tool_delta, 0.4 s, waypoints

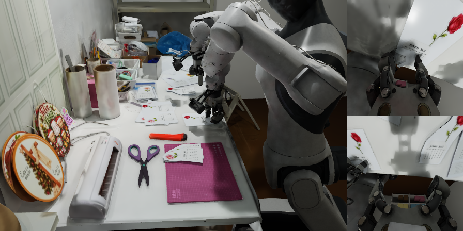R 114 522 1278, 0 100 0, -15 0 99, 121. L 167 616 1078, 0 100 1, -54 -1 84, 48. Camera 631, 0 49 87, 100 0 0

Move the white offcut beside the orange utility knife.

R500500500500500500500 L501500478500500500482
